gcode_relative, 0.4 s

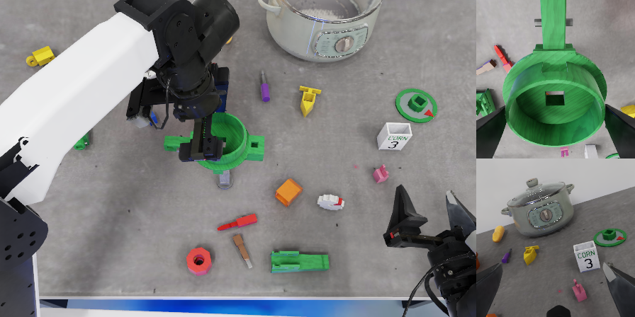R 236 -281 164, 98 9 -15, 4 -94 -34, 88. L 325 32 174, 0 -25 -97, 100 -2 1, 84. Camera 4 -1 706, 46 0 -89, 3 -100 2

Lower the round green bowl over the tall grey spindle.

T2 G91 G1 X0.2 Y-1.4 Z-12.3 A-0.2 B0.3 C1.9 S43.1
